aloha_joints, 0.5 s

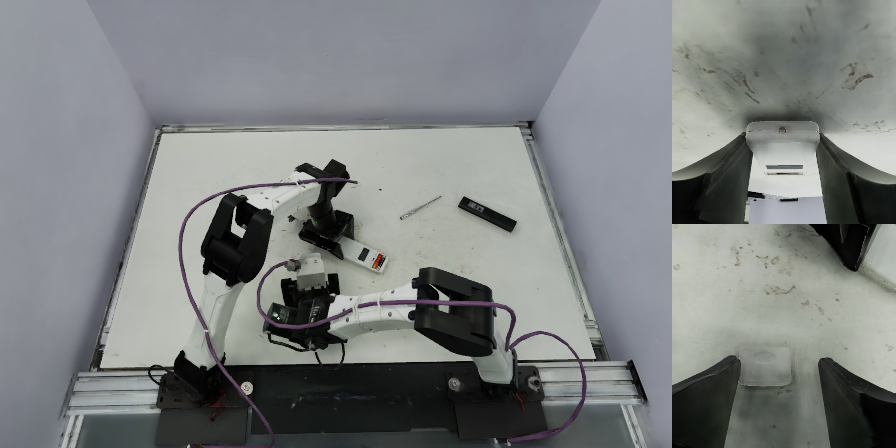R joints 78 117 74 -26 55 61, 201 78 40, 84 5 -54, 8 -100 4, 64. L joints -33 132 103 -60 10 -95, 340 6 15, -8 -15 -99, 87 -49 1, 54. Camera -170 19 950, 52 0 -85, -2 -100 -2
[-0.584, 2.304, 1.797, -1.043, 0.174, -1.657, 0.60, 1.353, 2.035, 1.284, -0.449, 0.955, 1.066, 0.71]

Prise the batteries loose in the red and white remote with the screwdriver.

[-0.584, 2.304, 1.797, -1.043, 0.174, -1.657, 0.39, 1.178, 1.766, 1.131, -0.453, 0.976, 1.032, 0.71]
